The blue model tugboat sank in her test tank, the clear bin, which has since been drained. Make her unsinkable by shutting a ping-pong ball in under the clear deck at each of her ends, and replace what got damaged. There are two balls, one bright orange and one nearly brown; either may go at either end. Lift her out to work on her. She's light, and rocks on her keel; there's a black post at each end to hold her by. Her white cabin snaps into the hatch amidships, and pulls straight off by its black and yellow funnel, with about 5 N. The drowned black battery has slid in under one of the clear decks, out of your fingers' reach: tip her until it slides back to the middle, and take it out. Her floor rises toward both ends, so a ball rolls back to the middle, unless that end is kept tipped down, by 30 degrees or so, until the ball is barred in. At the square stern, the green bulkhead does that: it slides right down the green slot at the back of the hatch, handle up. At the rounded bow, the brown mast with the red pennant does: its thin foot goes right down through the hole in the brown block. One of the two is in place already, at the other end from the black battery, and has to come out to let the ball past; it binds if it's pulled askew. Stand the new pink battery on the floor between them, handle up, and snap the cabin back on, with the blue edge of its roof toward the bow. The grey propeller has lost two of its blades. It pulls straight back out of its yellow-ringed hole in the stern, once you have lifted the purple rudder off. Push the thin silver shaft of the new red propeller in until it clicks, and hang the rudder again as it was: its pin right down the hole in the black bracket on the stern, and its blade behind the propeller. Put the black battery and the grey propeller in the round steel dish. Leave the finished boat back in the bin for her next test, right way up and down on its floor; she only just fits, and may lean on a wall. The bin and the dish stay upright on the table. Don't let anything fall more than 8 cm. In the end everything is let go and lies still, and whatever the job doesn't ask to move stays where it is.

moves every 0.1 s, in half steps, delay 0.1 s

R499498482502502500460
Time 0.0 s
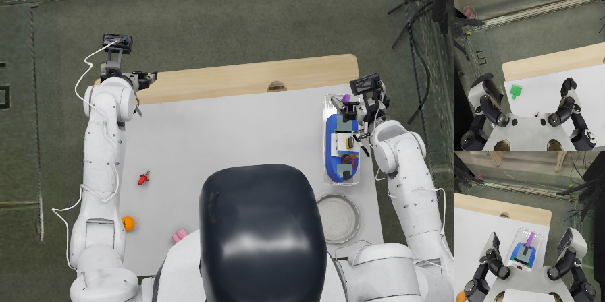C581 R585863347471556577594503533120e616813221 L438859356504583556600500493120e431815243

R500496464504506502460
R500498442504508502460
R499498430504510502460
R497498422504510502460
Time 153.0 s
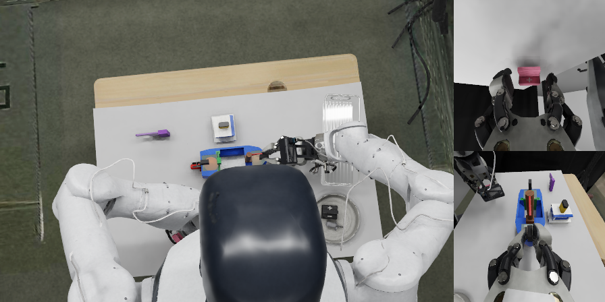C581 R525884304407534491490501600010e612801267 L470900248471593477560499420063e427794268

L504484504
L502494502
hold
hold
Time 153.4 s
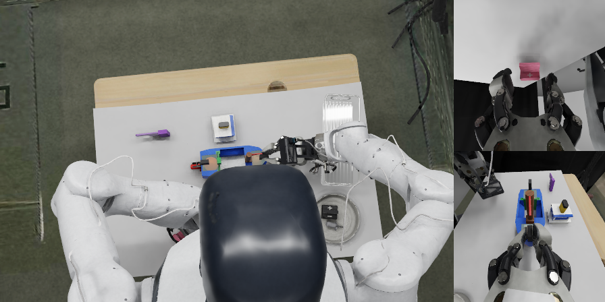C581 R525884304407534491490501600010e612801267 L471898249471593477560499420063e427793269

L496508498
L494518494
L493522491
L495518492
L496514494
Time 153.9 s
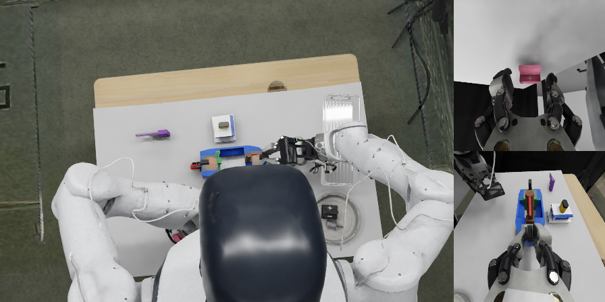C581 R525884304407534491490501600010e612801267 L470900248471593477561500420063e427794269

L496514494
L496514494
L496516494
L498510494
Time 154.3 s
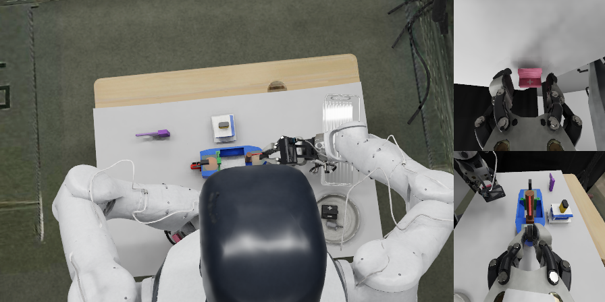C581 R525884304407534491490501600010e612801267 L469903247470593477561500421063e427795268

L500506496
hold
hold
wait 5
L500500500500500500460
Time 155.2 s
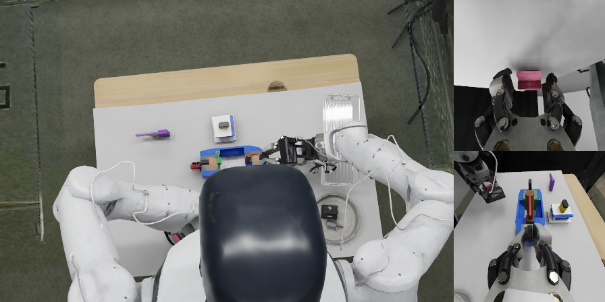C581 R525884304407534491490501600010e612801267 L469904247471593477560499420063e427796267

L500500500500500500460
L500500500500500500460
L500500500500500500460
L500500500500500500460
